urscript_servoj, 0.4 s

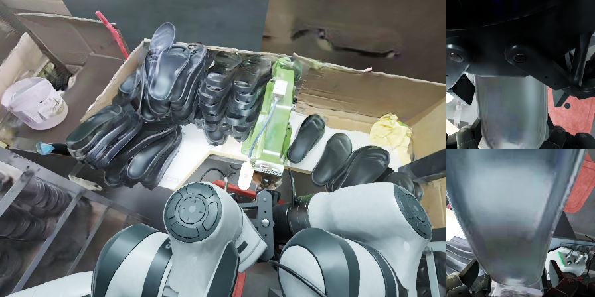R joints -3 -51 35 -155 59 107 84, 242 -31 325, -7 49 -87, -99 -13 0, 89. L joints 27 -79 -58 -143 -67 86 77, 238 0 305, 8 -18 -98, -99 -14 -5, 73. Camera 175 19 923, 40 7 -91, 18 -98 0
servoj([-0.0512, -0.8868, 0.6067, -2.6971, 1.0349, 1.8668, 1.4692]) # right
rq_move(0) # right
servoj([0.4700, -1.3768, -1.0069, -2.5012, -1.1697, 1.5001, 1.3355]) # left
rq_move(45) # left

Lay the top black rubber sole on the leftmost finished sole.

servoj([-0.0415, -0.8722, 0.6365, -2.7138, 1.0641, 1.9041, 1.4544]) # right
rq_move(160) # left
